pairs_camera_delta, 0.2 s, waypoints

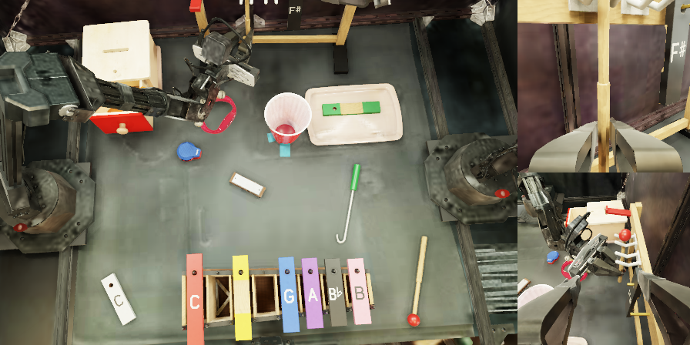R 116 -334 674, -93 16 33, -7 -96 28, 60. L -24 -312 860, 50 -83 25, 86 48 -14, 9. Camera 854, -1 -28 -96

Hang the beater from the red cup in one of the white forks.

R: rotation rx=-0.1 ry=+0.0 rz=+0.0 grip=+1 | L: position x=+3 y=-2 z=+3 rotation rx=+0.1 ry=+1.3 rz=-0.5 grip=-9
